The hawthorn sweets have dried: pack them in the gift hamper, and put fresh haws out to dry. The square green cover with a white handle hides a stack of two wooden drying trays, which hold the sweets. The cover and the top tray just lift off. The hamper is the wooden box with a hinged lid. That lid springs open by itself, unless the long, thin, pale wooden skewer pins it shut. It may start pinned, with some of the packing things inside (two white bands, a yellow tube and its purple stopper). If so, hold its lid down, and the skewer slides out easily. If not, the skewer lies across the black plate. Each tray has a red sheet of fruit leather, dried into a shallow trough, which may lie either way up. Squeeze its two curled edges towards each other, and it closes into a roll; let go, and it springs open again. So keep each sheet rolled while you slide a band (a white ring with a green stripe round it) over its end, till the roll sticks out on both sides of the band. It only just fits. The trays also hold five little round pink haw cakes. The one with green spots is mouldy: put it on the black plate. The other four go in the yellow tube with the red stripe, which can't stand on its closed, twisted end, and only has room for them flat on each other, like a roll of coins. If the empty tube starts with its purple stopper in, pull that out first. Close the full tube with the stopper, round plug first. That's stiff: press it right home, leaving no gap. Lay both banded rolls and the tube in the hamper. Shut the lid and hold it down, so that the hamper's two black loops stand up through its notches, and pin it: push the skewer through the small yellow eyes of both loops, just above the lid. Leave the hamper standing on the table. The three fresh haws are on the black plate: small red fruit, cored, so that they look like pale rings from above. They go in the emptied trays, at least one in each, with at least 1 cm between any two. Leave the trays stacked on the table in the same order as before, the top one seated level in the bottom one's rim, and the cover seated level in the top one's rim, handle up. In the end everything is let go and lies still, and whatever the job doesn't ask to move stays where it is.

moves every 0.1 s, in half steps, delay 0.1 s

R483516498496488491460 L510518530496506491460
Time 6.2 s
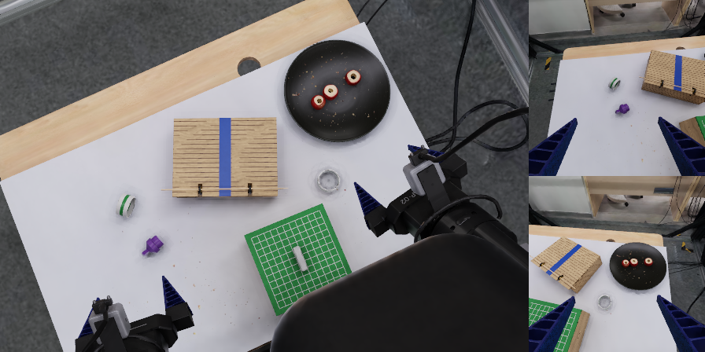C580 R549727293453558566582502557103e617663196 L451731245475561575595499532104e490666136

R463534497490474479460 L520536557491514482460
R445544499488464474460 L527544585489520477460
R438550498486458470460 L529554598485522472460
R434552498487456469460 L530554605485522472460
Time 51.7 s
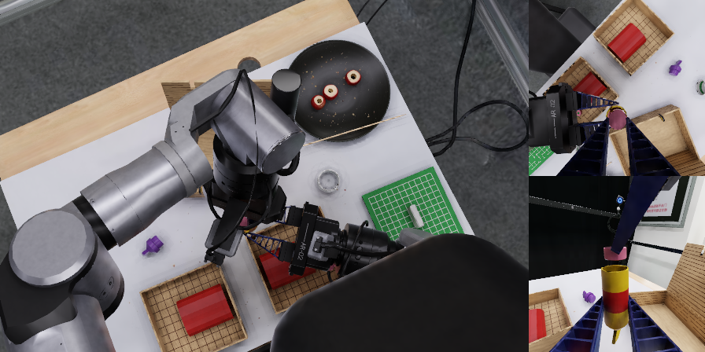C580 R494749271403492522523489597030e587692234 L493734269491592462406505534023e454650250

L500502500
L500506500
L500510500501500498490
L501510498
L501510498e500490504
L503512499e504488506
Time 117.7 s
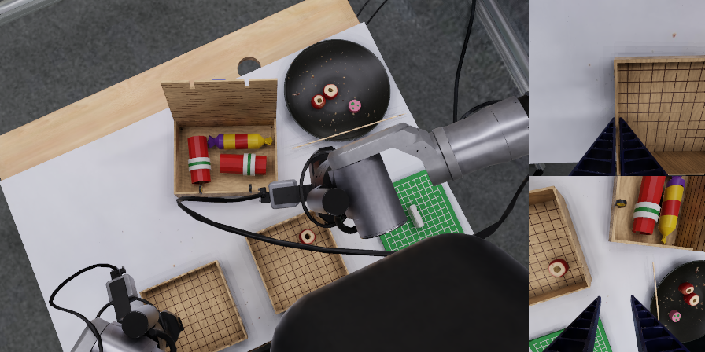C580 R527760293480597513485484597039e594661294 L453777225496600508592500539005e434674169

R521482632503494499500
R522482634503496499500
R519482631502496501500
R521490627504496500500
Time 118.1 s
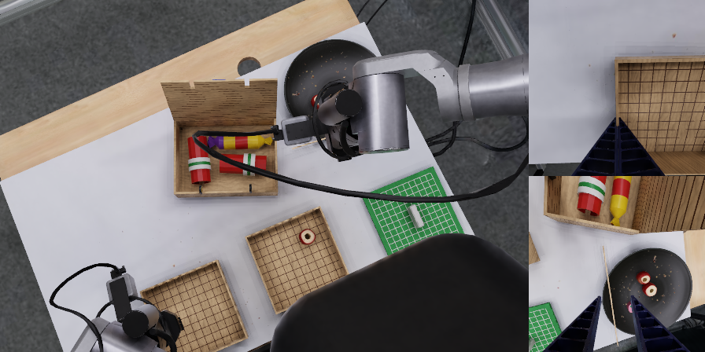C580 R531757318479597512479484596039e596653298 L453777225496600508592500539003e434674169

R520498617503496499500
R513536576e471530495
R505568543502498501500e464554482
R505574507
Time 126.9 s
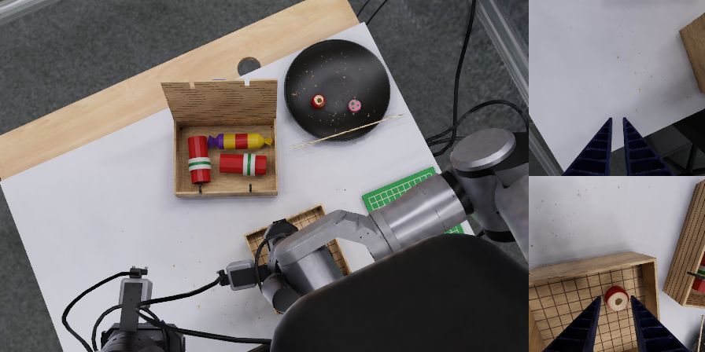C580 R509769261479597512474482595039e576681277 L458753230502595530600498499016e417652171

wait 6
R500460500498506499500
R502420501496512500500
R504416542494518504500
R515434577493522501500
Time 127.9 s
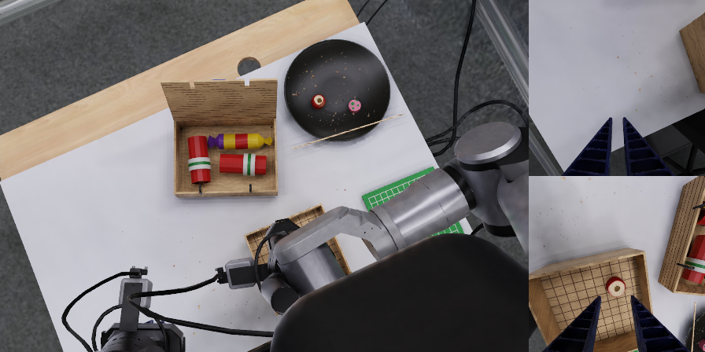C580 R510760261480597511480485597039e577679280 L458753230502595530600498499016e417652171

R527456616496524500500
R528472631495522502500
R536482643495524502500e553460529
R534482642495524502500e543466522
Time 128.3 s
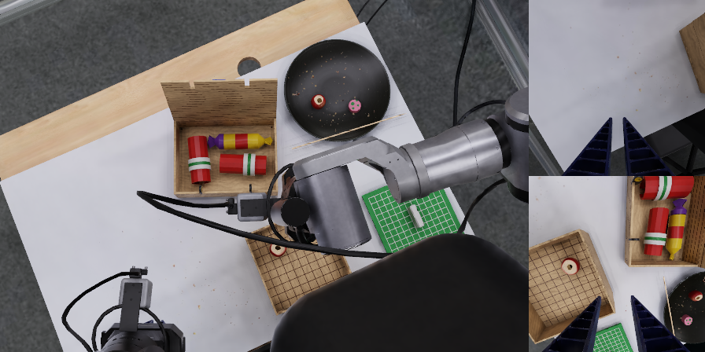C580 R515752284481598508496491600039e586670288 L458753230502595530600498499016e417652171

R537482640494524499500
R536482641494524499500
R536480643496526500500
R538482642496526500500
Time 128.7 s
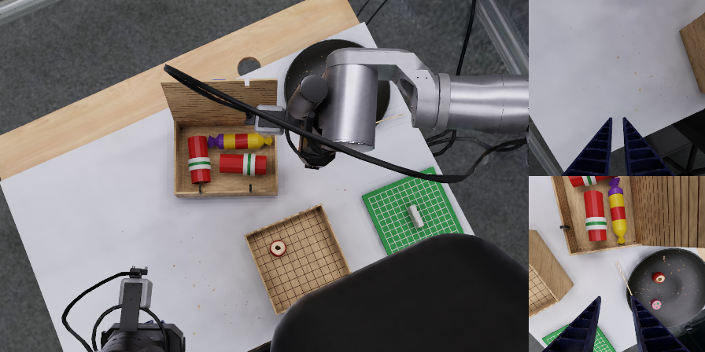C580 R523749311483598505512497599039e592663293 L458753230502595530600498499016e417652171

R529512615496520500500
R526542591497516501500
R513580540497510501500
R505604516
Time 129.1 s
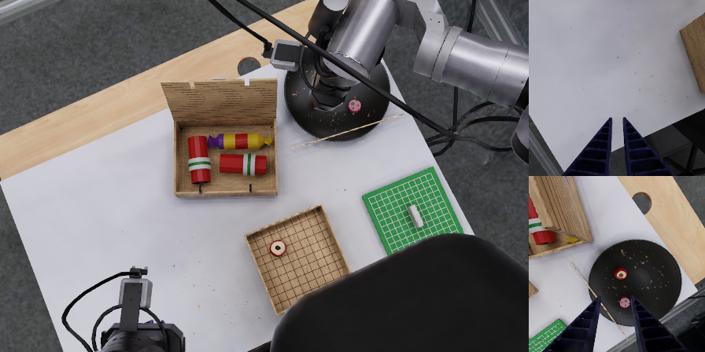C580 R528754332483598505524500597039e587662295 L458753230502595530600498499016e417652171

R504592496
R509566500
R504532504
R502508501
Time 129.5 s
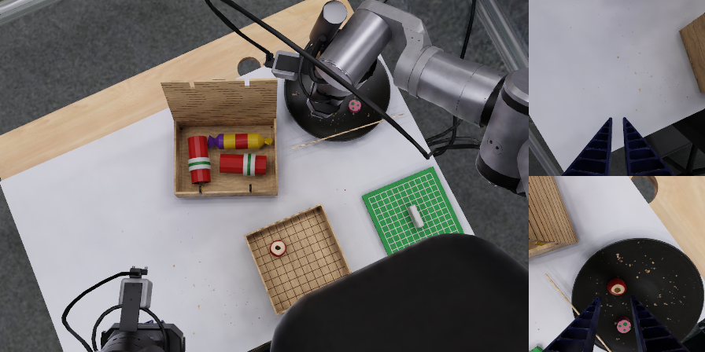C580 R529771333483598505526500597039e579668291 L458753230502595530600498499016e417652171

hold
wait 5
R501510503
R501522503
R500534500
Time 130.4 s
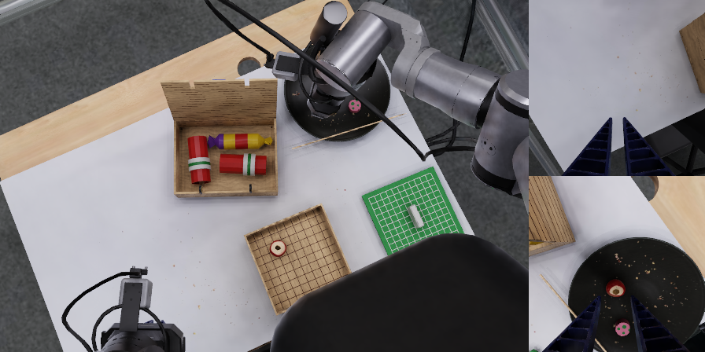C580 R529773334483598505525500597039e577668291 L458753230502595530600498499016e417652171

R500538500
R503530499
R503520499
R500508500500500500475
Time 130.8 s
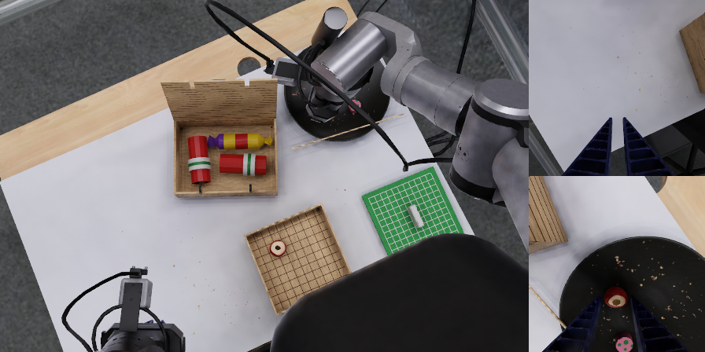C580 R529779333483598505525500597039e571670289 L458753230502595530600498499016e417652171

R498502499500500500475
R497500501500500500486
R498500499500500500487
R498500499500500500487
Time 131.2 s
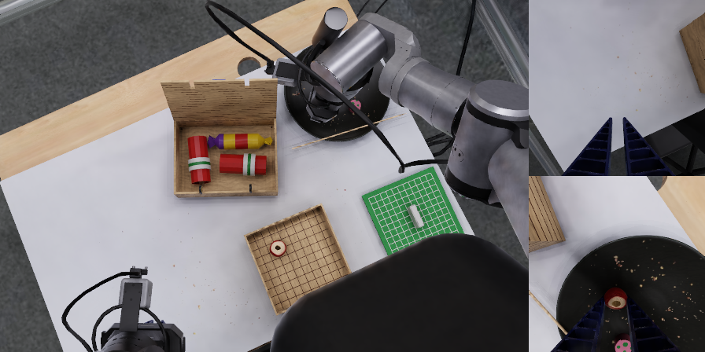C580 R529780334483598505525500597028e570670289 L458753230502595530600498499016e417652171

R498502499498500499487
hold
hold
hold
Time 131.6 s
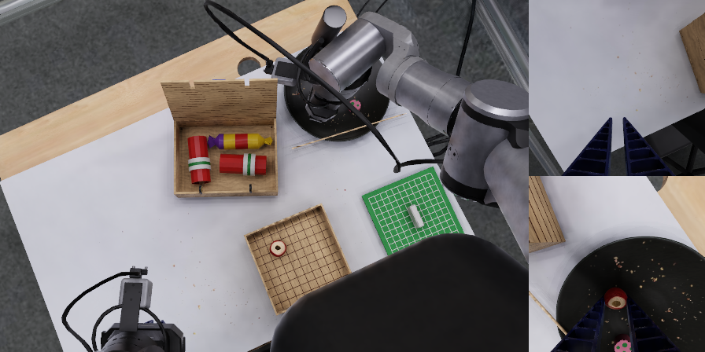C580 R529780334484599504525500597028e569670289 L458753230502595530600498499016e417652171

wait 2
R499462497
R499426497
R501396503
R497382496
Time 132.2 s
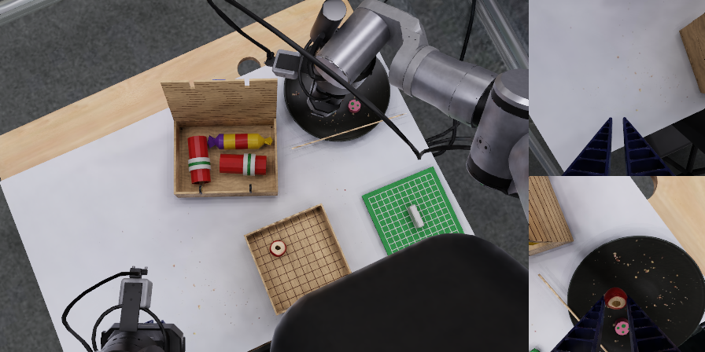C580 R529769334484599504526501596028e578667292 L458753230502595530600498499016e417652171

R496380496
R491386491
R488432456
R484474425
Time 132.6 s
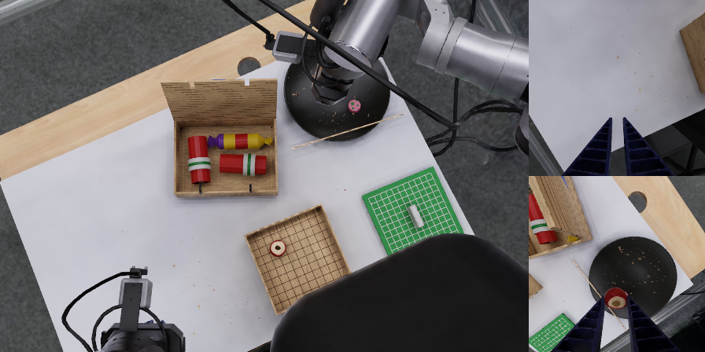C580 R528747331484599504526500597028e589660296 L458753230502595530600498499016e417652171

R485512392e525534472
R483526382e515546465
R478532370
R480532374
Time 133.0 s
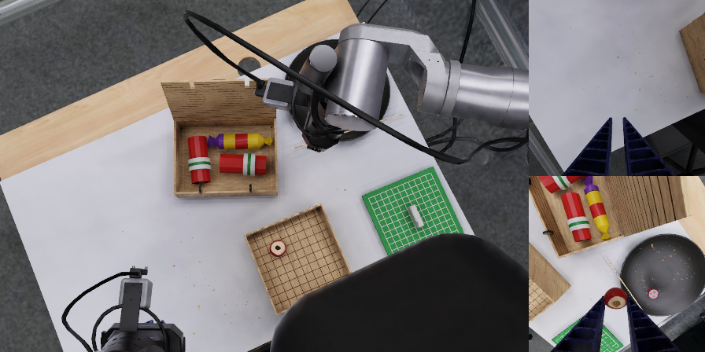C580 R525748310484599505526500597028e593665291 L458753230502595530600498499016e417652171

R483532373
R480532374
R481532372
R481532372
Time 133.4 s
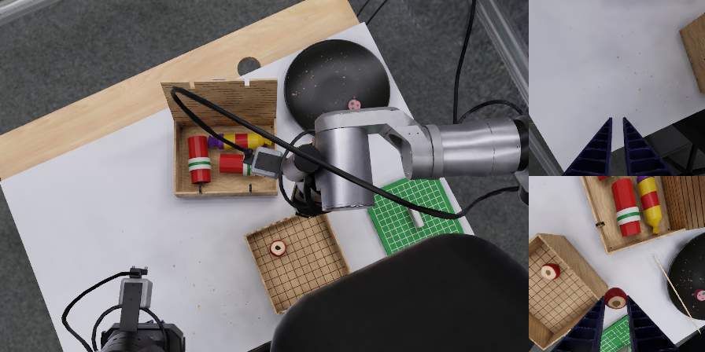C580 R520755285483598505526500597028e591674283 L458753230502595530600498499016e417652171

R483532373
R483532373e474550431
R485534378e473546428
R486536385
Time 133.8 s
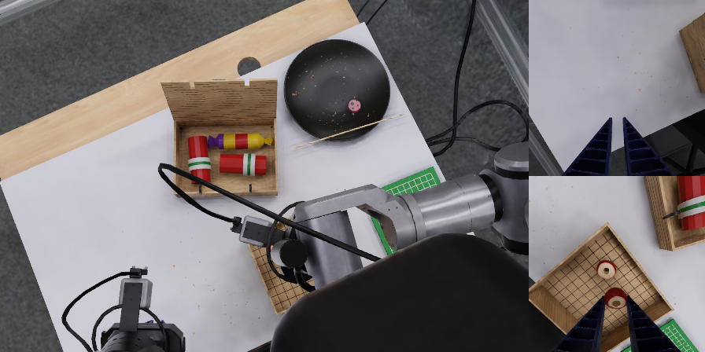C580 R516761260483598505525500597028e586683272 L458753230502595530600498499016e417652171

R497540434
R504542475
R504532500
R502518496
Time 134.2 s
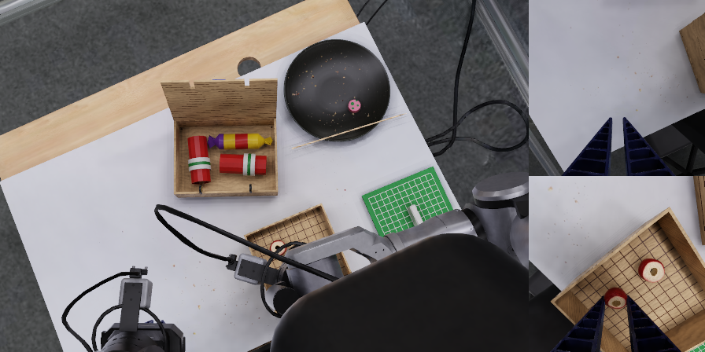C580 R514769248483599504525500597028e583688264 L458753230502595530600498499016e417652171

R503508499500500500514
R503504499500500500512
R503502499500500500509
hold
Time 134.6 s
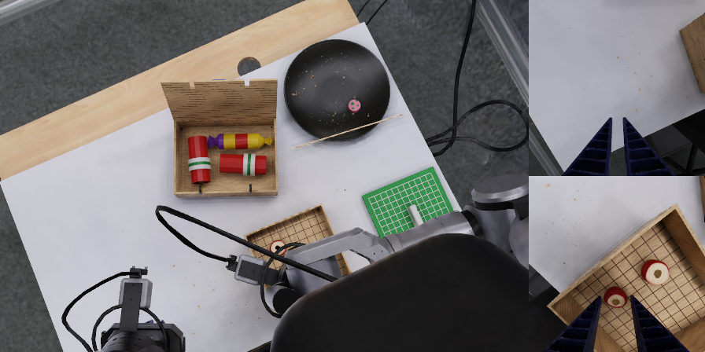C580 R514770248483599504525500597039e583688264 L458753230502595530600498499016e417652171

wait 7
R500460500497512496500
R502420501494524495500
R525428517494534499494
R559454534498538499494
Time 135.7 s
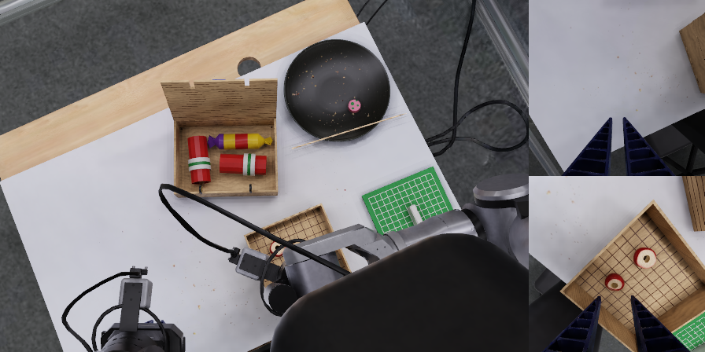C580 R517761249487599503537502593038e585687264 L458753230502595530600498499016e417652171

R601490548500540496500
R612510554500542500500
R624520560501542498500
R622518559501542498500
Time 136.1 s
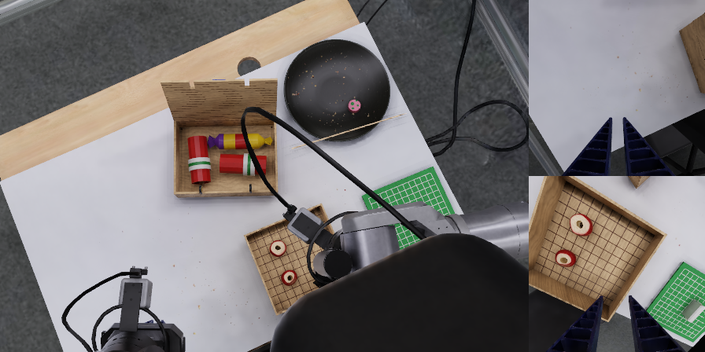C580 R537760259490599507563501578034e604682264 L458753230502595530600498499016e417652171

R622518561499542497500
R623520562497542496500
R611520556497540496500
R598520549499536497500e549460478
